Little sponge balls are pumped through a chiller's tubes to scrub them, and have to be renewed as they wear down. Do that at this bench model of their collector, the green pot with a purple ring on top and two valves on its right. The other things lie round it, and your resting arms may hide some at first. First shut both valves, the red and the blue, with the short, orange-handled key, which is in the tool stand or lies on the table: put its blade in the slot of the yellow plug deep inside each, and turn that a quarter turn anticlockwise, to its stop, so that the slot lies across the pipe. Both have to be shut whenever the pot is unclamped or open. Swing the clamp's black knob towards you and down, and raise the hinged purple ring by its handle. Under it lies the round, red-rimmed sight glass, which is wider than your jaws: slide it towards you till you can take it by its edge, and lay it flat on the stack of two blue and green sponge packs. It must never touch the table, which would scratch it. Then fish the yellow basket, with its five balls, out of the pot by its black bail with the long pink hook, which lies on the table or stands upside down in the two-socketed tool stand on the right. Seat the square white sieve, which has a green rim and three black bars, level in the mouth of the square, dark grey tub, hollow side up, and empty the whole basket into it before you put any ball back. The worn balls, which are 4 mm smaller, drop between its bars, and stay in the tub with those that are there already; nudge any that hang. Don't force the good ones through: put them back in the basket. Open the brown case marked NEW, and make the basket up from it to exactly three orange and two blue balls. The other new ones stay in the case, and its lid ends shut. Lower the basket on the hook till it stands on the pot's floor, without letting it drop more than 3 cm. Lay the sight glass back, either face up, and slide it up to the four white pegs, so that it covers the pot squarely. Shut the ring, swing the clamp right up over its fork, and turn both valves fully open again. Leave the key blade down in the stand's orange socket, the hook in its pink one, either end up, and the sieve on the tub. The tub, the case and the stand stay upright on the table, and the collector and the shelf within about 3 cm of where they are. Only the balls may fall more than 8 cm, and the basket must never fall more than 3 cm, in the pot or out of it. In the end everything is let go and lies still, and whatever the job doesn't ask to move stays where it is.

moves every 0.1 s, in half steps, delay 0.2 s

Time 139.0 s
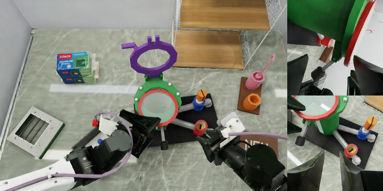C565 R534665299448535578583500555029 L498678306551549570528413541085

L505454490498508500500
L507460489500508496500
L510460493502508494500
L512460493503508492500
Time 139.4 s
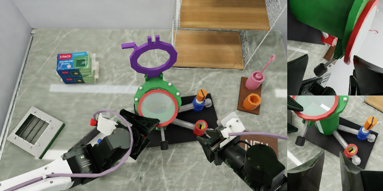C565 R534665299448535578583500555029 L497678304548555568533417544085

L512460495503508492500
L512460495503508492500
L512460497503506490500
L512462501505504490500
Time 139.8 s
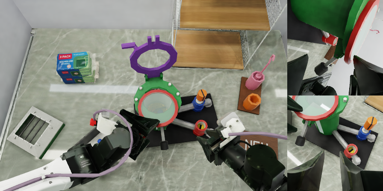C565 R534665299448535578583500555029 L497678303549557566535418545085

L512462507507500488500
L513464509507498488500
L511470511507498489500
L509476509505498490500
